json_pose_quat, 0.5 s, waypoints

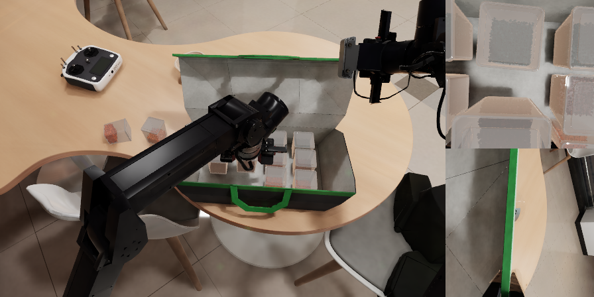R 533 -253 271, 68 44 -59, 67 -5 74, 5. L 402 -28 94, 36 -3 -93, -8 -100 0, 47. Camera 0 -1 704, 57 4 -82, 2 -100 -4
{"right": {"position": [0.533, -0.253, 0.271], "rotation": [0.129, 0.577, 0.678, 0.437], "gripper": 0.005}, "left": {"position": [0.402, -0.028, 0.094], "rotation": [0.006, 0.982, -0.038, 0.185], "gripper": 0.047}}

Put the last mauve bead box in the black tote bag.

{"right": {"gripper": 0.000}, "left": {"position": [0.419, -0.029, 0.052], "rotation": [0.005, 0.985, -0.037, 0.167], "gripper": 0.035}}
